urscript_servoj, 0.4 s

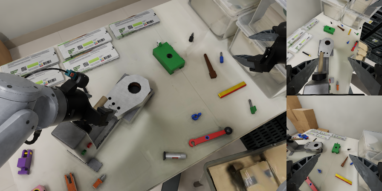R joints 13 35 -12 -119 66 32 32, 353 -405 295, 77 30 -56, 37 -93 1, 82. L joints -6 -40 7 -112 -98 51 -4, 392 -1 255, 16 -57 -80, -88 -45 15, 83. Camera 117 23 809, 41 -21 -89, -47 -89 0
servoj([0.2211, 0.6081, -0.2133, -2.0834, 1.1463, 0.5545, 0.5546]) # right
rq_move(2) # right
servoj([-0.1014, -0.6957, 0.1200, -1.9539, -1.7057, 0.8925, -0.0708]) # left
rq_move(0) # left

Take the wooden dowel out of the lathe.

servoj([-0.3320, -0.7026, 0.3613, -1.9395, -1.7649, 0.9169, -0.0170]) # left
